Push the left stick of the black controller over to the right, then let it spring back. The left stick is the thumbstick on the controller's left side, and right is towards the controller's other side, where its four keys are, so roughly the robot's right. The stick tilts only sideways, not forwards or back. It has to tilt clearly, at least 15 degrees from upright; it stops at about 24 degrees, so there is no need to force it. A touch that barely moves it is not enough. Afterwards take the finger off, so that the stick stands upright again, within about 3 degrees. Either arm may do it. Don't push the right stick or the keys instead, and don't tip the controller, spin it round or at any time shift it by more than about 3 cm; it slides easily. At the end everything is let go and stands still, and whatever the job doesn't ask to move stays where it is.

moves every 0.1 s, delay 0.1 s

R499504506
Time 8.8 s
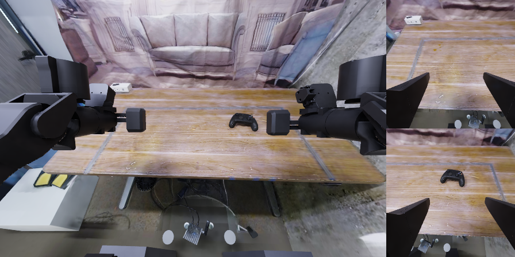C546 R569570325500566575600500500086 L443570330499565576600503499086

R497507512
R493518527499501499500
R490524538499502498500
R488529545498502498500
R489531547498502499500
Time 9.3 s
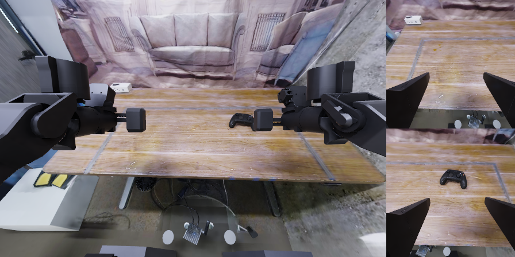C546 R565580339502568573600498498086 L443570330499565576600503499086

R489529547499502499500
R488530547499502499500
R488529547499502498500
R488529547499502498500
R489530547499502498500
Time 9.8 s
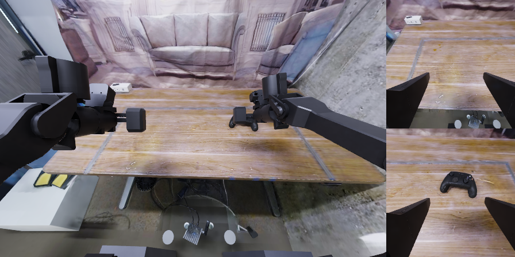C546 R560597362507570571600495495086 L443570330499565576600503499086

R489530547499502499500
R489529547499502499500
R488528547499502499500
R490524539499502499500
R492519531
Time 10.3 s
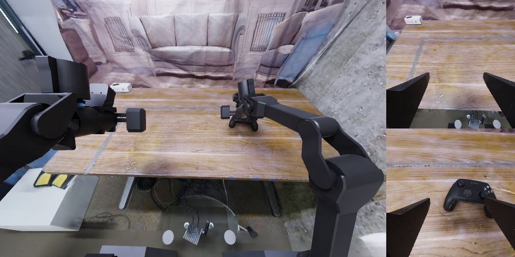C546 R555613384511572569599493492086 L443570330499565576600503499086

R495511519499501499500
R497506510
R499501504
R499499502
hold
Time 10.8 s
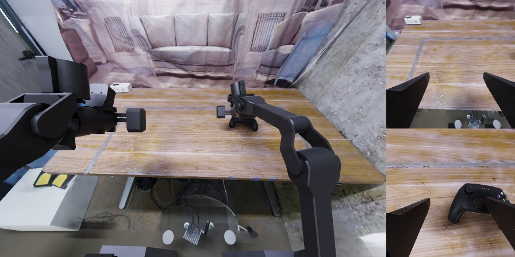C546 R553616389512573568599492491086 L443570330499565576600503499086

R501498500
hold
R499501510
R496502520502500500500
R496504523
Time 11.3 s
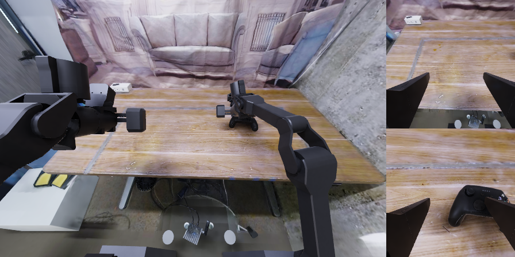C546 R553617393512572568599492491086 L443570330499565576600503499086

R496508522
R498508516
R498509509
R499509504
R499507501
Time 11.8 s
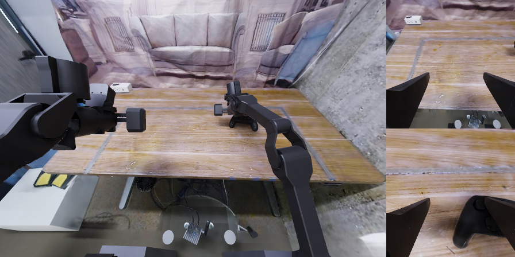C546 R552622399512572568599492491086 L443570330499565576600503499086

R500506500
R501506499
R504505499
R505505498
R506505498
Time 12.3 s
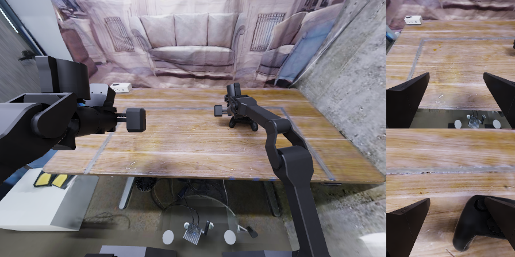C546 R553623399513571570599492490086 L443570330499565576600503499086

R504505499
R501504499
R500503499
R499503499
R499503499
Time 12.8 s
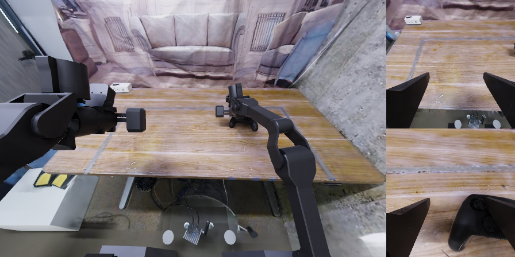C546 R554623399513571570599492490086 L443570330499565576600503499086

R499503499
R499503499
R500503499
R500502500
R500502500
hold
R499502499
hold
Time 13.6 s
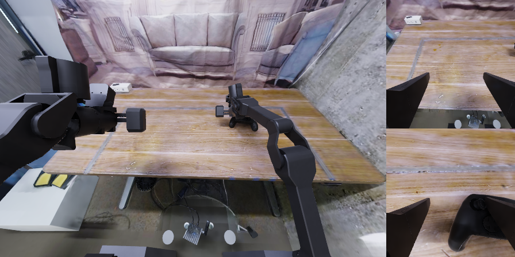C546 R554623399513571570599492490086 L443570330499565576600503499086

R500503500
R501502500
hold
R500502499
hold
R500503499
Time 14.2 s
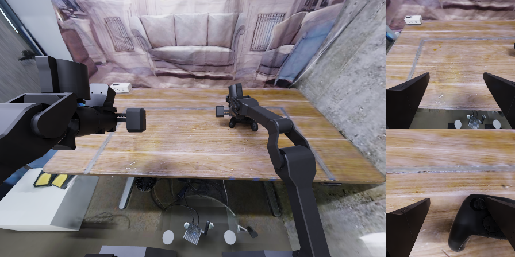C546 R554623399513571570599492490086 L443570330499565576600503499086

R499503500
R500503500
R500502500
R499502499
R498500500
R497498500
R496495501
R495493502
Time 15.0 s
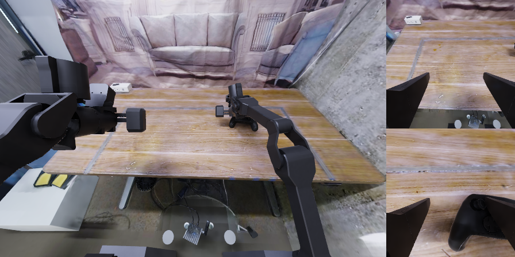C546 R553623399513571569599492490086 L443570330499565576600503499086

R495490500
R495486499
R495479488
R496473479
R496470472
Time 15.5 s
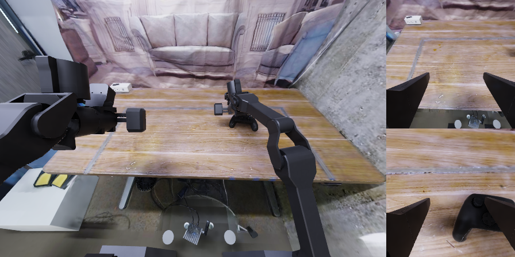C546 R551616395512572568599492491086 L443570330499565576600503499086

R495468469
R496473474
R497479480
R497487487
R499492492
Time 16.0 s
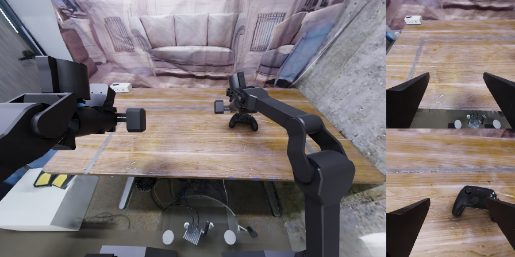C546 R549604383512572569599492491086 L443570330499565576600503499086

R499495497
R500497500
R500497500
R500497500
hold
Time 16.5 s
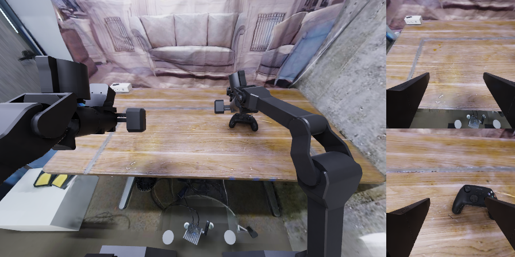C546 R549604383512572569599492491086 L443570330499565576600503499086

hold
hold
hold
hold
hold
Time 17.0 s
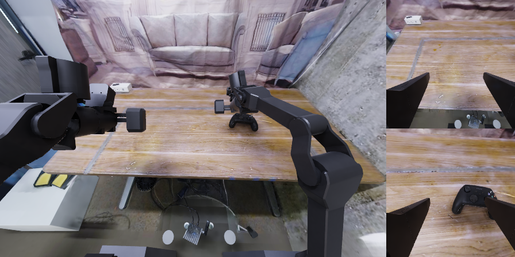C546 R549603383512572569599492491086 L443570330499565576600503499086

hold
hold
hold
hold
hold
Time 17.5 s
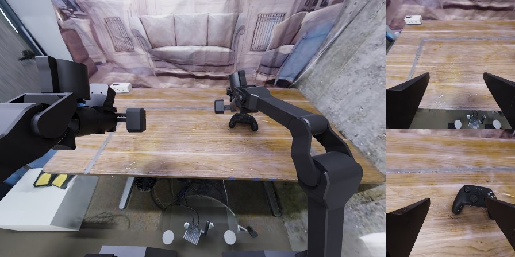C546 R549603383512572569599492491086 L443570330499565576600503499086

done
